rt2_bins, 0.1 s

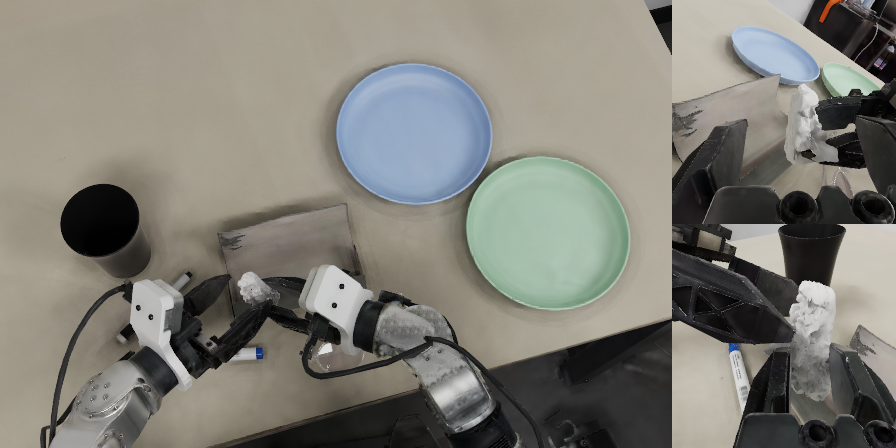R 308 42 96, 48 85 -23, 87 -49 1, 19. L 310 65 114, 59 -78 -23, -66 -62 43, 61. Camera 68 7 942, 34 -6 -94, -16 -99 0

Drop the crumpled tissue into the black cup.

0 128 128 128 128 128 128 255 127 128 128 128 128 128 79
